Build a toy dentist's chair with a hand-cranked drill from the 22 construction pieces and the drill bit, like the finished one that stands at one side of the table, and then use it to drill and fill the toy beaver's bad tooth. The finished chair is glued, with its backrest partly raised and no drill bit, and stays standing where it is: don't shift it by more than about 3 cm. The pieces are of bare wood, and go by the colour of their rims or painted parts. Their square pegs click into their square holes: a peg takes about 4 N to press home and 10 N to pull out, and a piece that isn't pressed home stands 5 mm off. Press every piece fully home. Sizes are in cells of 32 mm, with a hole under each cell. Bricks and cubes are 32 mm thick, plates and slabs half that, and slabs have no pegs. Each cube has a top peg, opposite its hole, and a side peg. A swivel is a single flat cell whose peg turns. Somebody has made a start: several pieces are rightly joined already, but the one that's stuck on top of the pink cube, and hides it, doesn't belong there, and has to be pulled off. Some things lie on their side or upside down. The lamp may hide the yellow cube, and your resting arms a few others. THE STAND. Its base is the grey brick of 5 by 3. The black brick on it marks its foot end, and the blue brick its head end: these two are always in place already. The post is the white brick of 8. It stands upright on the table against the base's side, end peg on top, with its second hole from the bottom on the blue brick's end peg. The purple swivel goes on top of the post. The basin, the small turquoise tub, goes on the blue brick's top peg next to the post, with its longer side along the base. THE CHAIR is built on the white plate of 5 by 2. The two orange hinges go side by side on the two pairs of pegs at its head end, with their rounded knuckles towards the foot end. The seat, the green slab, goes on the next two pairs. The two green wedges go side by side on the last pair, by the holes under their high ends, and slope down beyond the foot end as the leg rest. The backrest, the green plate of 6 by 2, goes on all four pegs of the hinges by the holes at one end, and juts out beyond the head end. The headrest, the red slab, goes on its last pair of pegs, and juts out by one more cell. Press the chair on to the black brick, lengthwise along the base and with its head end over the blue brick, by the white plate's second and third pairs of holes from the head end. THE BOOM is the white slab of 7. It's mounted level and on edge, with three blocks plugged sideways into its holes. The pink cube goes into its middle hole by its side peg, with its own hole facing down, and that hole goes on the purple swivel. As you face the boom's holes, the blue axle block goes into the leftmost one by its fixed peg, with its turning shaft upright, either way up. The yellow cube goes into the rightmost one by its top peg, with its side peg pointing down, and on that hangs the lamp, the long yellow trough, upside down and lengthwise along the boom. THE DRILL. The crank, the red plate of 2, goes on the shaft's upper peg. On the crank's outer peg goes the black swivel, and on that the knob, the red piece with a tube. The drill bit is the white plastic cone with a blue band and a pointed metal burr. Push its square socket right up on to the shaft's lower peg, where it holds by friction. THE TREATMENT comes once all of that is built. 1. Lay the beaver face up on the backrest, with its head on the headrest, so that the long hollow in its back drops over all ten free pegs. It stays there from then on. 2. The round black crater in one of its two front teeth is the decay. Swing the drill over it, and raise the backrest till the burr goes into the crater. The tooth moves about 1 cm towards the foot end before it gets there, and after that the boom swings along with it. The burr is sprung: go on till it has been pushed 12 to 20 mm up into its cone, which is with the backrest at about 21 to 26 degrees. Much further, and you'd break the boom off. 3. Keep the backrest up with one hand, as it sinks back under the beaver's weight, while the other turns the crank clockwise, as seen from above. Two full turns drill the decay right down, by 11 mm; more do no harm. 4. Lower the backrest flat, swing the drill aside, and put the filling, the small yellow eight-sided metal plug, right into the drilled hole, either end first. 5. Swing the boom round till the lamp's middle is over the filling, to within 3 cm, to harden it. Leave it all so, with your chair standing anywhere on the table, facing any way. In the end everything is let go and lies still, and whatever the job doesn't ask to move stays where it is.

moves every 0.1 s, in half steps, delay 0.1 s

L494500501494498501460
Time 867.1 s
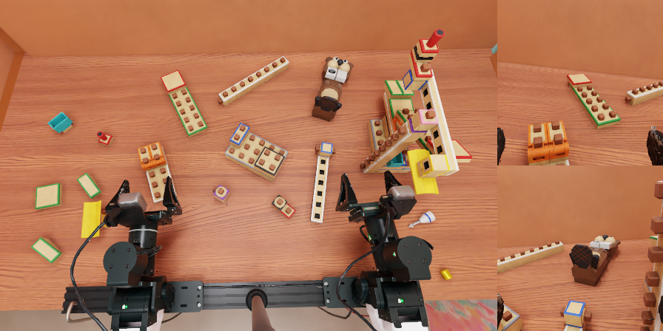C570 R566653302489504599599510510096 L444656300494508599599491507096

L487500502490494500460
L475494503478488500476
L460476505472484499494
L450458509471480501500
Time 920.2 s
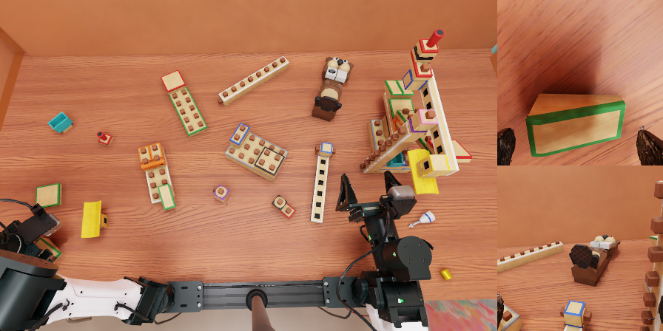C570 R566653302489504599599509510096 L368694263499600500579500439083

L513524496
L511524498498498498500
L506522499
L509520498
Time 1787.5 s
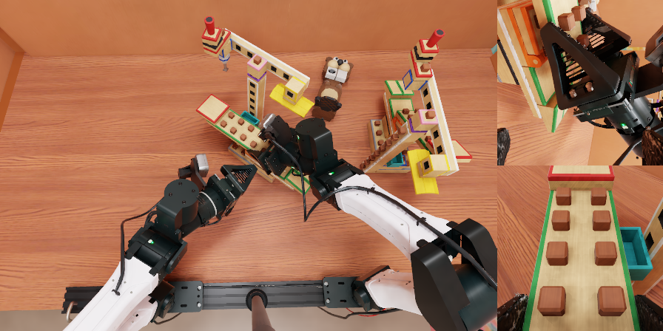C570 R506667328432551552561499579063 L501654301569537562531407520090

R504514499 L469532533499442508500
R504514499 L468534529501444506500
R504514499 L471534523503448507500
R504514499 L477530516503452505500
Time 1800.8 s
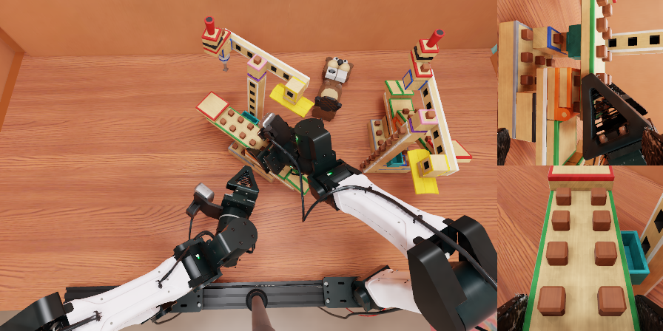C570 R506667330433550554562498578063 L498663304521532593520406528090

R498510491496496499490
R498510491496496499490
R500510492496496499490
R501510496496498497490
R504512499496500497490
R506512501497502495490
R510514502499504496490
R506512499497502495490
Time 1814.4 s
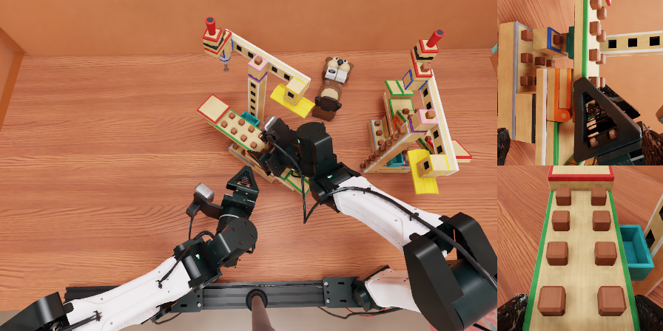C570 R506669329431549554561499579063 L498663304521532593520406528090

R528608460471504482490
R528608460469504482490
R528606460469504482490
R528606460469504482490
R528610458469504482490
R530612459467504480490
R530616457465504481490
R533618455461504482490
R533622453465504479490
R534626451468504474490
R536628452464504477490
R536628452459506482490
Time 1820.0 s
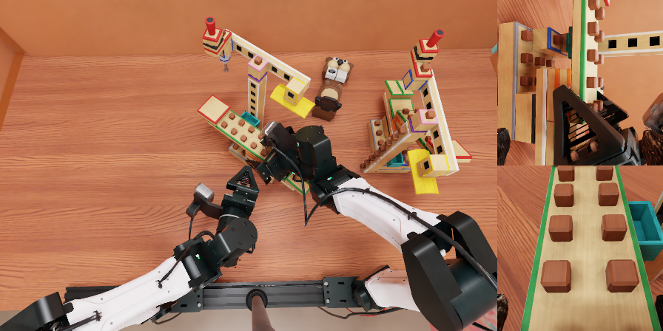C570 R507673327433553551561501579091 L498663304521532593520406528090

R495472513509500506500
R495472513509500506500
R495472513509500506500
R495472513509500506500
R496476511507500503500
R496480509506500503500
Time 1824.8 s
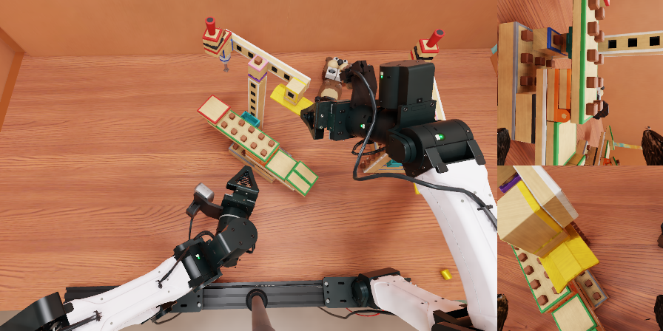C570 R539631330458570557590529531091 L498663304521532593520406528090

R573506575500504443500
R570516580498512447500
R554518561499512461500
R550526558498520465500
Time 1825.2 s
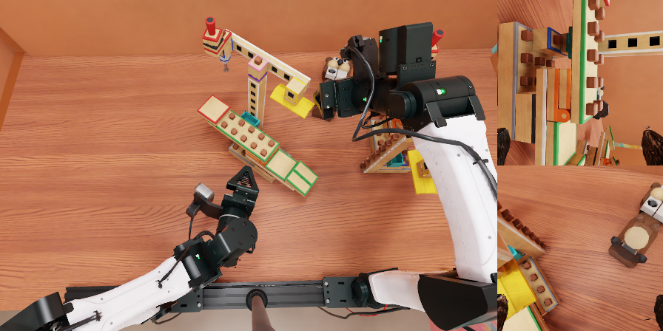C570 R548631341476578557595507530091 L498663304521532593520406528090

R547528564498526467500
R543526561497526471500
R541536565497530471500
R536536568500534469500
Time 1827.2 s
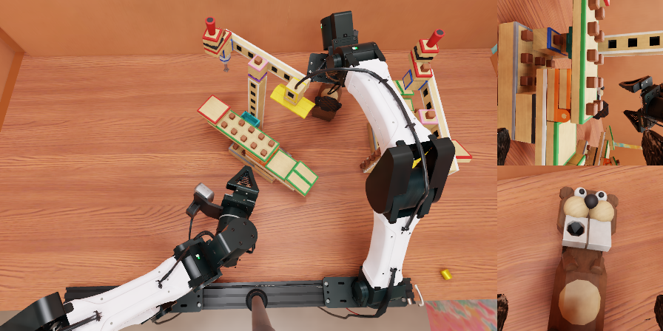C570 R560665378522582553597489476091 L498663304521532593520406528090

R515584497489516516500
R515574495489514514500
R515570495490512510500
R518564493488510508500
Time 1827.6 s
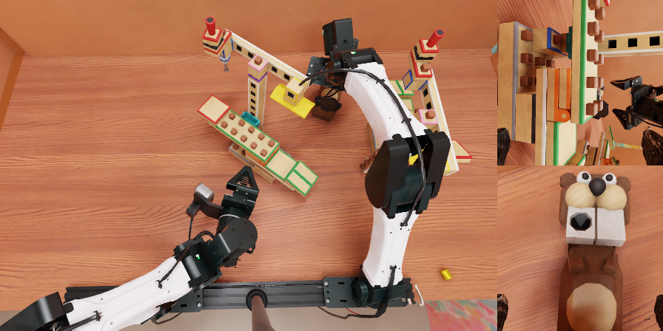C570 R560672379517584552596498471091 L498663304521532593520406528090

R518560493489508504500
R519558495489508502500
R519556495490508500500
R519556495490508500500
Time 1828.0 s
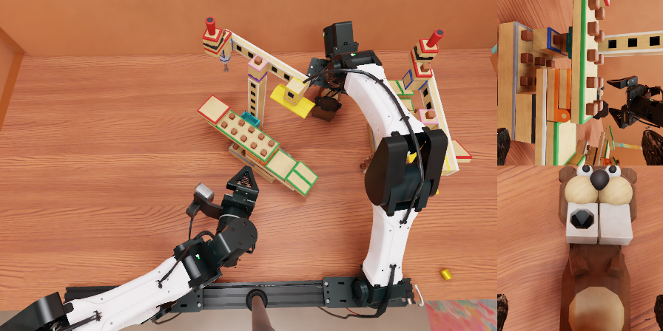C570 R560675380516585551595501469091 L498663304521532593520406528090

R521550496490506500500
R521546496492506499500
R519540495492506499500
R518538493492506499500
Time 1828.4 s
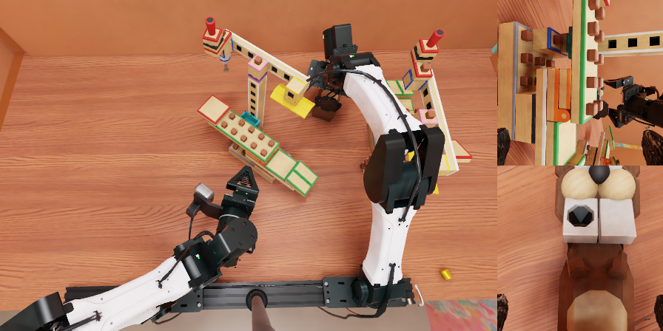C570 R560677381515585550595501469091 L498663304521532593520406528090

R518538493492504499500
R518538491492504499500
R518538491490504498500
R518540489491504496500
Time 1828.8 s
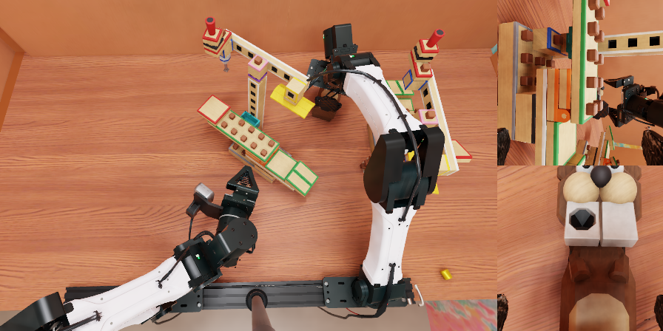C570 R560677381515585551595502469091 L498663304521532593520406528090

R518538489491504496500
R518538489491506496500
R518538489491504496500
R518538489491504496500
R518538489491506496500
R518538489491506496500
R518538489491504496500
R518538489491504496500
R518538489491504496500
R518538489491506496500
R518538489491504496500
R518534489491504496500
R518530489493504497500
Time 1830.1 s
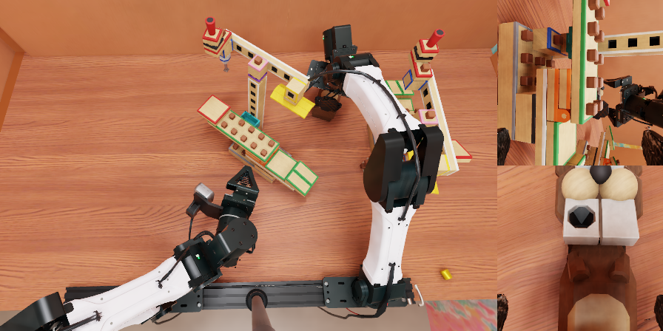C570 R560679381515585550595502468091 L498663304521532593520406528090

R516528491493504497500
R516528491493504497500
R514526492493504497500
R514526492493504497500
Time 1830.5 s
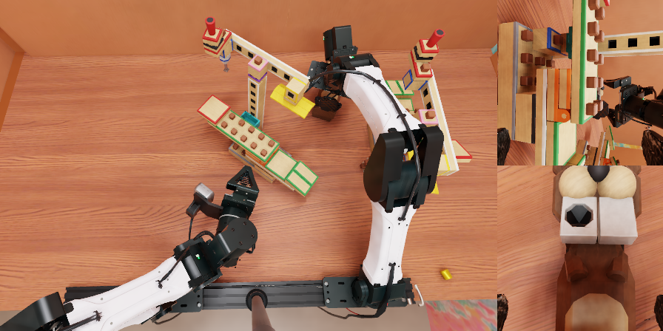C570 R561679381515586549595502468091 L498663304521532593520406528090

R514524492493504497500
R514522492494504497500
R515520495494504497500
R513520494494504497500
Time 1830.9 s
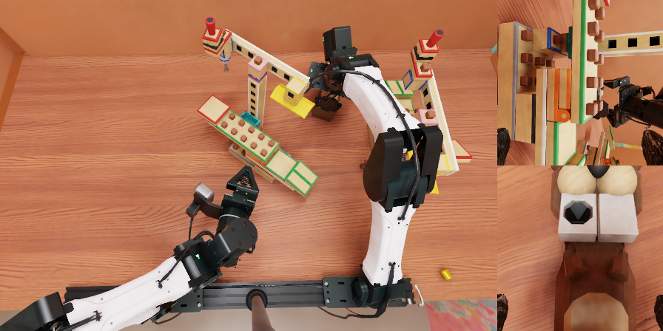C570 R561680381515586549595501468091 L498663304521532593520406528090

R522538502496504499505
R529556509496504501505
R528556505494504501500
R524566502490502500500
R515560505492502499500
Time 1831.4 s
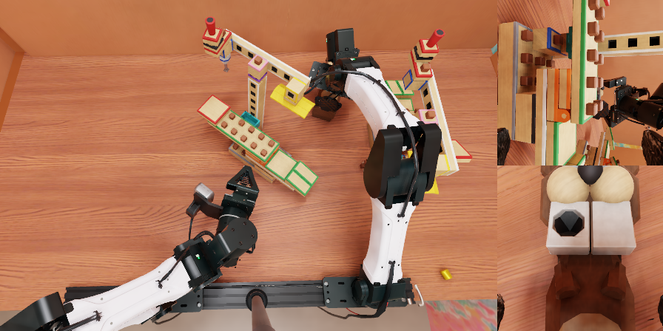C570 R563684383515586549594503467095 L498663304521532593520406528090

R511548506494500499500
R513540507
R512530510
R514526513
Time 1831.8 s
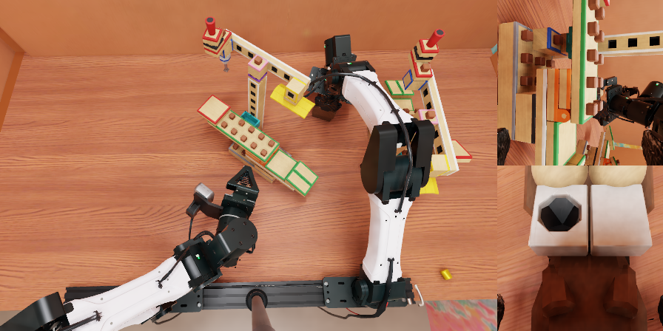C570 R564690383515587547594502466095 L498663304521532593520406528090

R512526512
R512518514
R511514516
R511514516
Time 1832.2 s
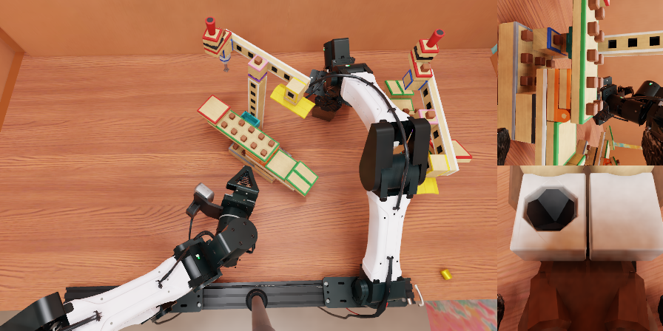C570 R564694384515587546594502466095 L498663304521532593520406528090

R511514516
R512512512
R510506510
R511502508
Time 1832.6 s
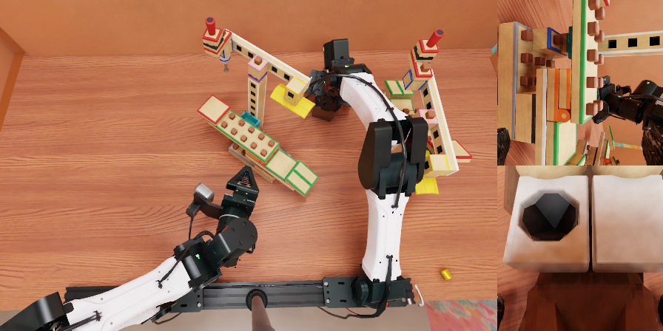C570 R565695385515587546594502466095 L498663304521532593520406528090

R511502508
R511502508
R511502508
R511502508
R511502508
R509502508
R505504505
R505504505
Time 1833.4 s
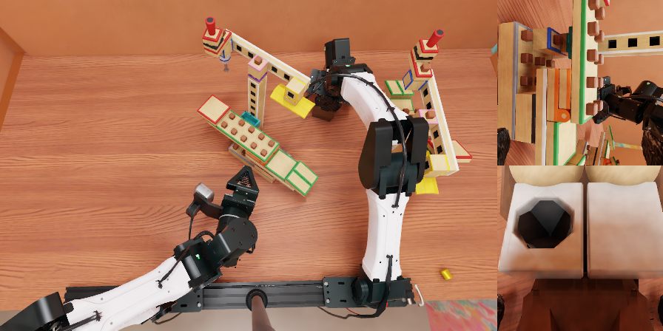C570 R565695386515587547594502466095 L498663304521532593520406528090

R505504505
R505504505
R505504505
R506504503
R506504503
R506504503
R504504503
R504504503
R504502503
R504502503
R504502503
R504502503
R504502503
R504502503
R504500503
R504500503
hold
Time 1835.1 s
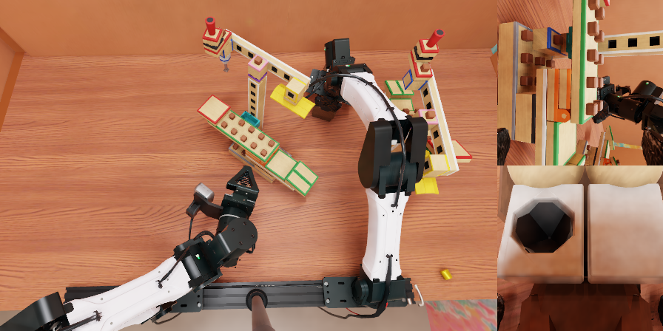C570 R566696386515587547594502466095 L498663304521532593520406528090

hold
hold
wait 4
R502500498498500498460
R500500498498500498460
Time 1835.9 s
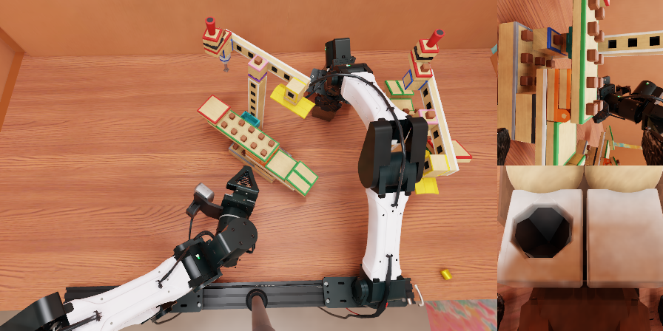C570 R566695387515587547594502466084 L498663304521532593520406528090

R500502498498500498460
R500502498500500500460
R500502498500500500460
R501502496498500500460
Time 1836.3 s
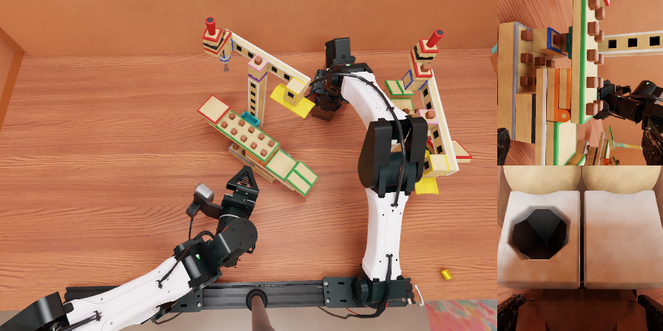C570 R566695387515587547594501466068 L498663304521532593520406528090

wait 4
R500460510508502500490
R502420523518502499490
R497406518519502497490
R493394513521500498490
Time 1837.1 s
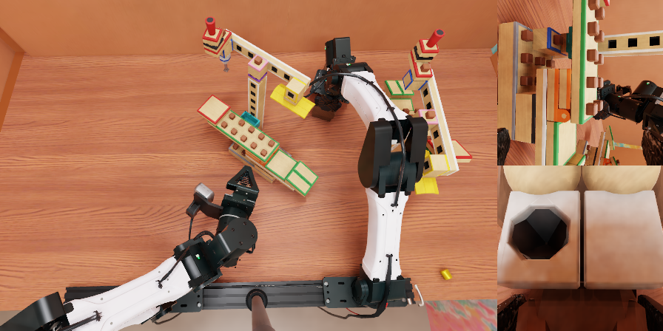C570 R566695387515587547594501466068 L498663304521532593520406528090

R478384490523498494490
R460370472528496493490
R466378473525496495490
R457382457523490496490
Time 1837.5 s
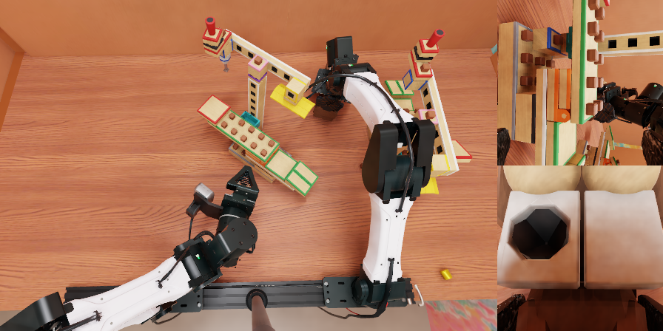C570 R565689384517585550594501467068 L498663304521532593520406528090

R461394436517486495490
R472394411509480496490
R476380410509474498490
R479374407508470501490
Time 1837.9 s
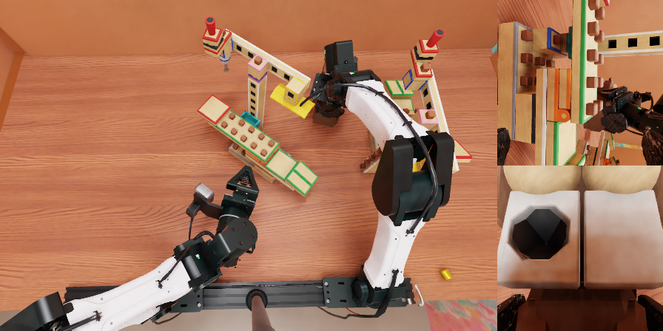C570 R562679373515584552596499473068 L498663304521532593520406528090

R479378405506468503490
R477400408504468503490
R478420412506470503490
R479440425506474503490
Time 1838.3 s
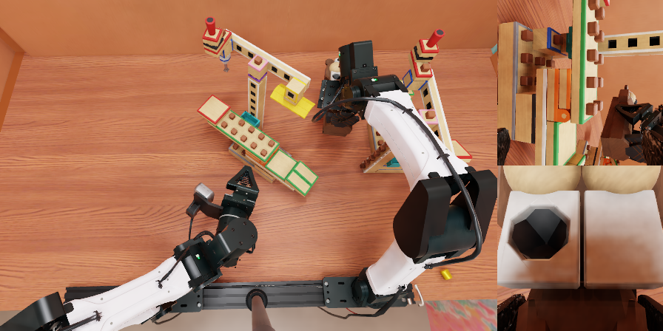C570 R560665358508585552599499486068 L498663304521532593520406528090

R478454421506474503490
R477460414507474503490
R477464416507474503490
R473464416510474502490
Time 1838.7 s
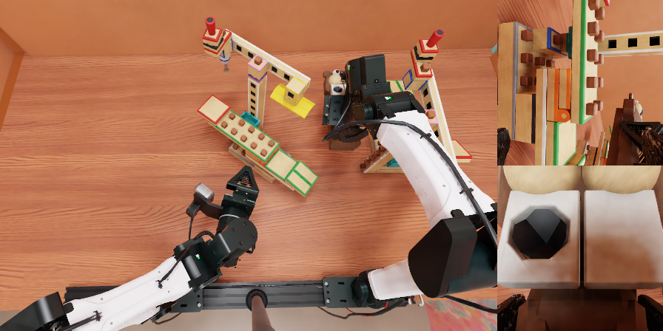C570 R560661345503586551600499497068 L498663304521532593520406528090

R471468413510472502490
R471474417507474503490
R469476415507474503490
R470478411507472503490
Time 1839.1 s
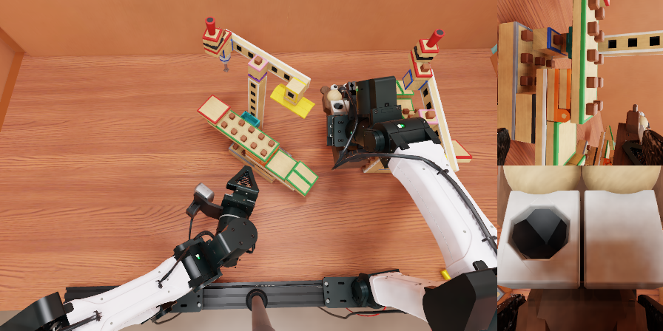C570 R559659333498585552600498507068 L498663304521532593520406528090

R470482413507472503490
R469480415507472503490
R468484413507472503490
R469488417506474503490
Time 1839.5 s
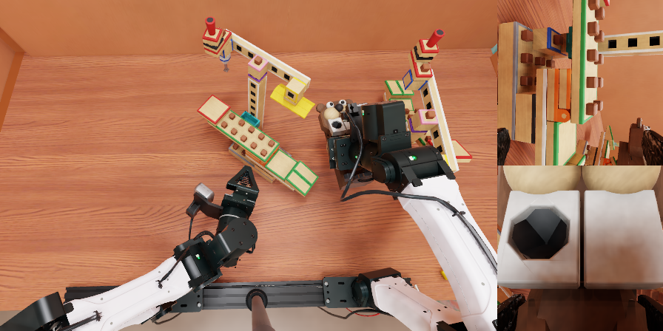C570 R556657319492585552598498518068 L498663304521532593520406528090

R456486421507474505490
R445488425507472505490
R447490433505476505490
R437488445505476507490
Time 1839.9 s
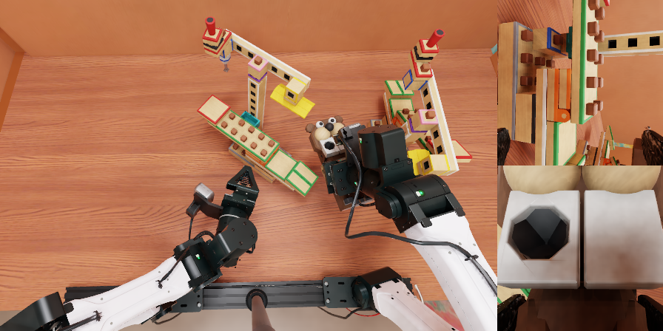C570 R551655307485585551595497531068 L498663304521532593520406528090

R428486452505478507490
R436490460505482507490
R439482487505486507490
R435474510505484505490
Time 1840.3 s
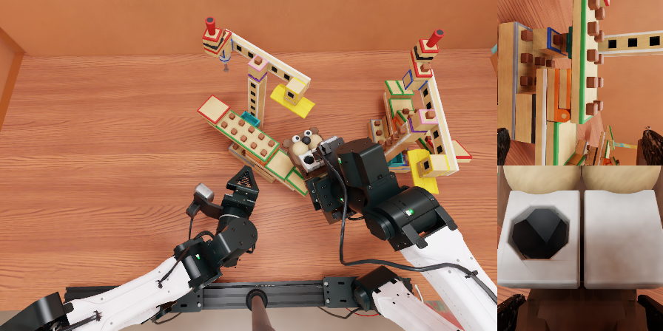C570 R540655300477584548589499545068 L498663304521532593520406528090

R439470519505486505490
R433458532507482505490
R429450542509480508490
R427452541509478506490
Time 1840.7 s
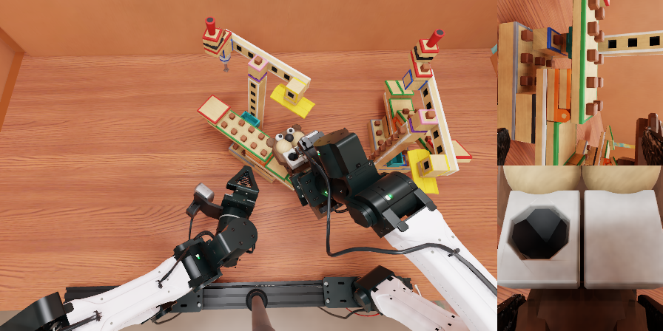C570 R532654304475586544586499551068 L498663304521532593520406528090

R423454541509474506490
R417452541509472508490
R422454536507472507490
R420462536506472509490
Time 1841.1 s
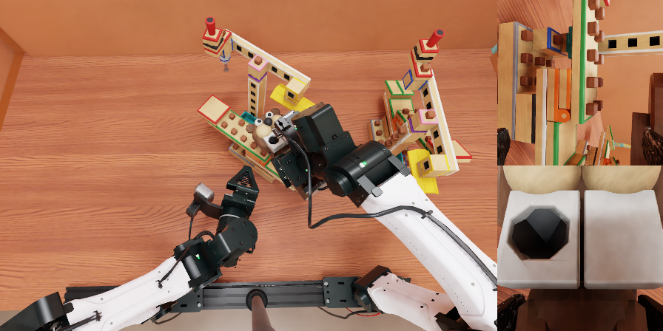C570 R522650313472586542581497559068 L498663304521532593520406528090

R418466537506472509490
R422468534506474509490
R420472536508476510490
R418472537508476510490
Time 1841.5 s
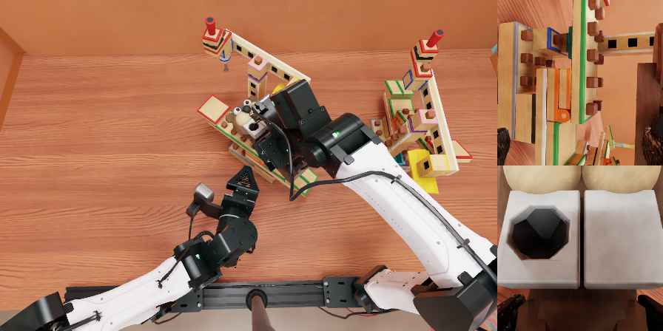C570 R512650321468586539574498567068 L498663304521532593520406528090

R425472533508478510490
R429478531508480510490
R434480526506480509490
R437480523506482509490
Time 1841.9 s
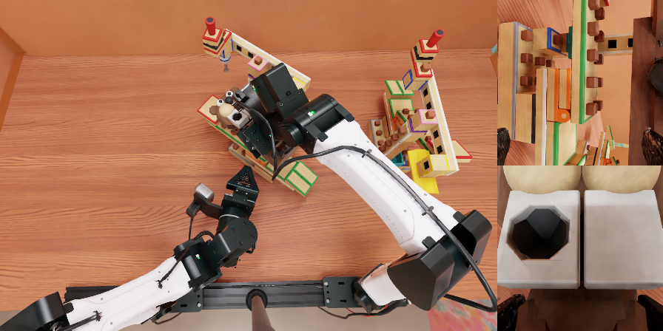C570 R503651329465586537569497573068 L498663304521532593520406528090

R442482516504484509490
R450480509504486509490
R455476504504486509490
R461476501504488509490
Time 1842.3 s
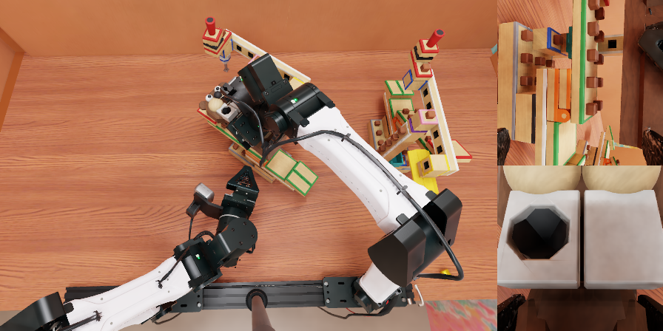C570 R498653334463586535565497576068 L498663304521532593520406528090

R466474496504488509490
R467474494504490509490
R464474495504490509490
R462474497504490509490
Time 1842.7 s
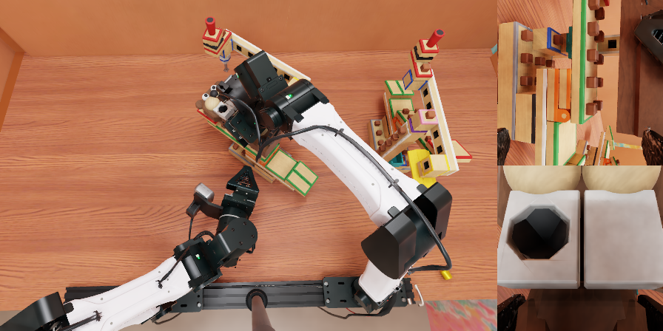C570 R496654336463586534564497577068 L498663304521532593520406528090

R467474494504490509490
R469476492504490509490
R471474491504492509490
R473472491504492509490
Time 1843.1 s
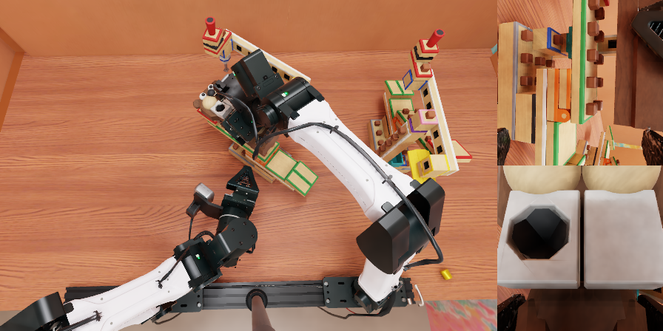C570 R495655337462586534563497578068 L498663304521532593520406528090

R474472489504492509490
R474470489504492511490
R474470487504494511490
R476470487504494509490
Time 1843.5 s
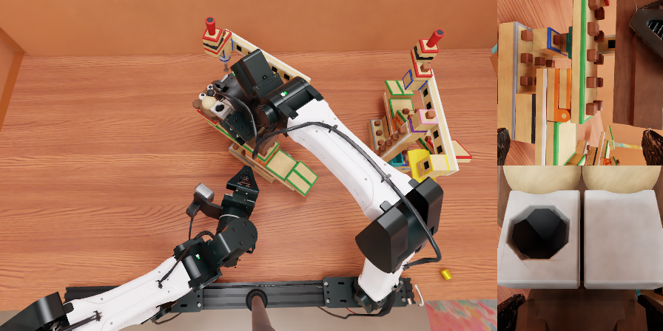C570 R494655337462586533562497578068 L498663304521532593520406528090

R476470489504494509490
R476470489504494509490
R476470489504494509490
R476470489504494509490
R476472489504494509490
R479474490504494509490
R483476491503496507490
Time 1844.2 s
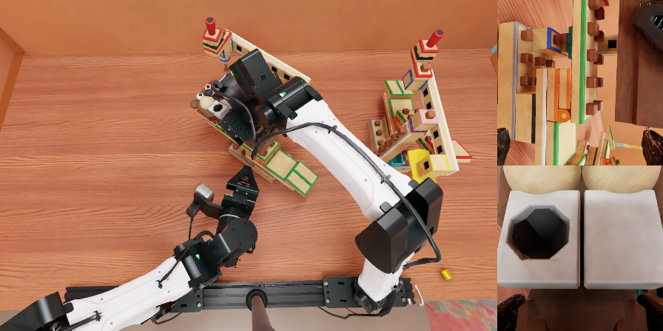C570 R493654337461586533562498579068 L498663304521532593520406528090

R485476491503496507490
R485476493505496507490
R485478491503496507490
R485480491503496507490
R485478491503496507490
R485478491503496507490
R485478491503496507490
R485478491503496507490
R485478491503496507490
R487480493503496507490
R491480496503498507490
R496482499503500505490
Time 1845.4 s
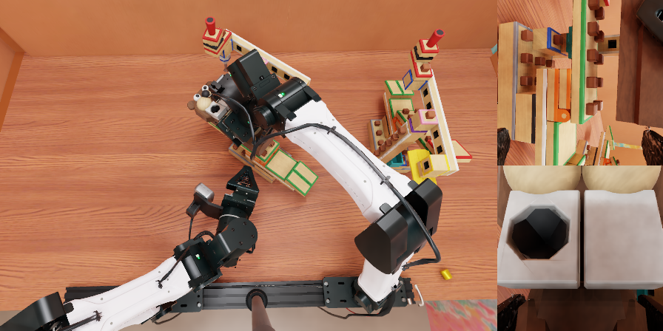C570 R492653336459586532560499580068 L498663304521532593520406528090

R498482500506500503490
R498482502506500503490
R506490503
R513496507504502503490
R517504505
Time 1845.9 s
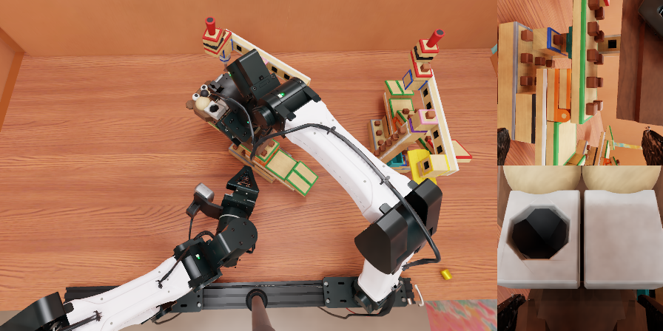C570 R491653336458585533560499580068 L498663304521532593520406528090

R522512502
R521512498
R525512499498502498490
R526510501
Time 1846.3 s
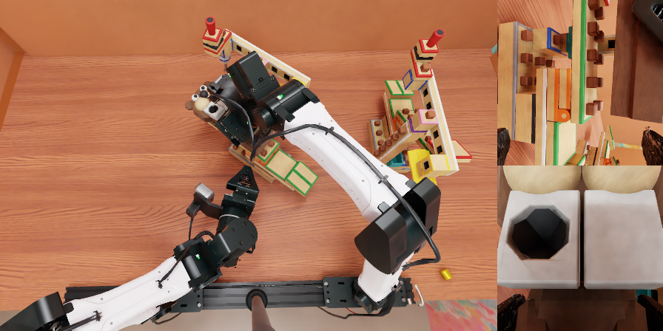C570 R491654336458585533559499580068 L498663304521532593520406528090

R526508503
R526512503498502498490
R524514502
R524512500
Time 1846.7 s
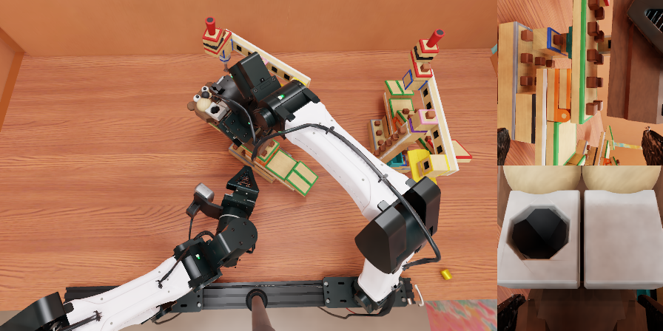C570 R491656337458585532559499580068 L498663304521532593520406528090

R522512500
R520506500
R520506500
R520506500
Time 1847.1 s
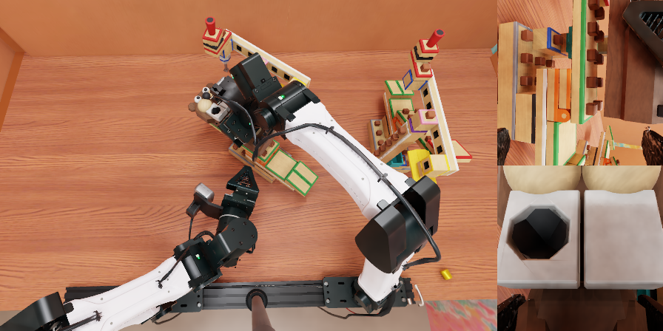C570 R492656337458585532559499581068 L498663304521532593520406528090

R520506500
R520504500
R520504500
R516500499
R513496498
R513496498
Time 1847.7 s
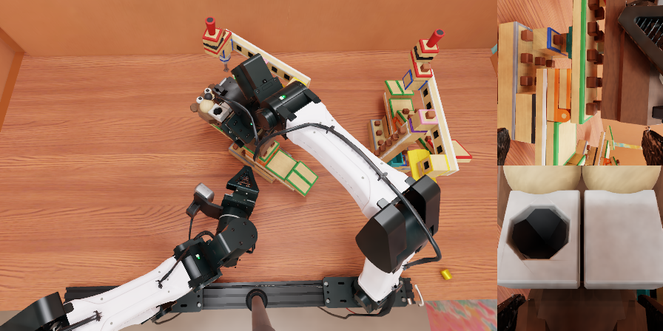C570 R493658337459585532559499580068 L498663304521532593520406528090

R513496498
R513496498
R513496498
R513496498
R510494500
R508492500
R508492500
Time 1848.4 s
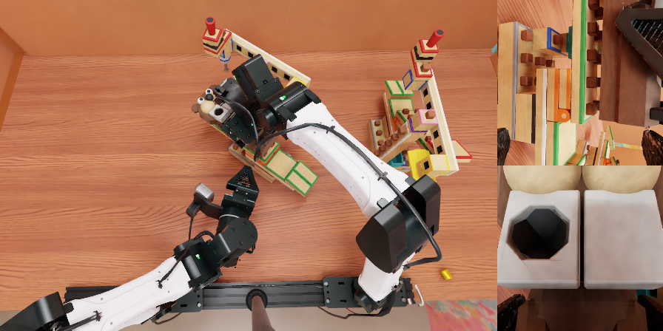C570 R493658337459586531560499580068 L498663304521532593520406528090

R508492500
R508492500
R506490499
R504492499
R502496500
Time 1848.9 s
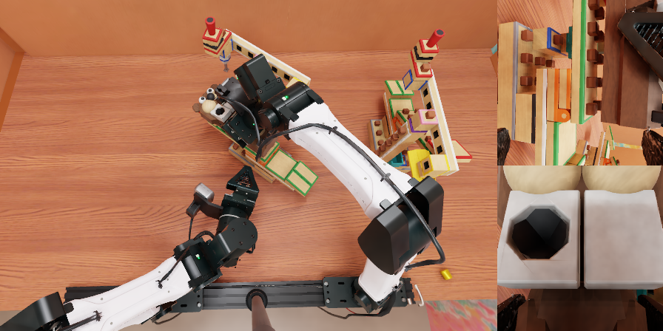C570 R494657337459585532560499580068 L498663304521532593520406528090

hold
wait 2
R502506498
R502512498496500497490
R504518499
